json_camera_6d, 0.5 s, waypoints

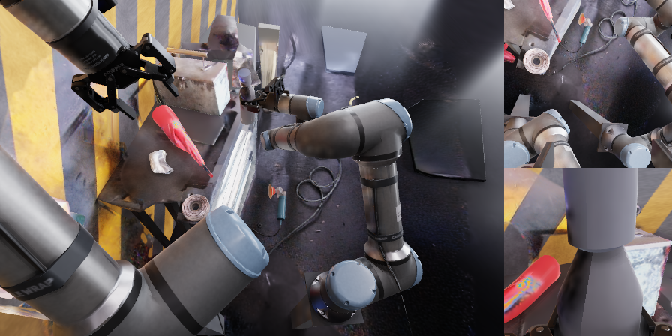R -20 -295 1106, -82 -25 51, 53 -69 50, 66. L -172 -112 469, 34 42 84, 90 -41 -16, 87. Camera 1850, -2 -57 -82
{"right": {"position": [-0.020, -0.295, 1.106], "rotation": [-0.224, -0.681, -0.697, 0.525, -0.687, 0.502], "gripper": 0.066}, "left": {"position": [-0.172, -0.112, 0.469], "rotation": [-0.274, -0.810, 0.519, 0.900, -0.406, -0.159], "gripper": 0.087}}

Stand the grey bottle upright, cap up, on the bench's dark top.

{"right": {"position": [-0.032, -0.319, 1.092], "rotation": [-0.223, -0.675, -0.703, 0.512, -0.695, 0.505], "gripper": 0.027}, "left": {"position": [-0.172, -0.112, 0.469], "rotation": [-0.274, -0.810, 0.519, 0.900, -0.406, -0.159], "gripper": 0.087}}
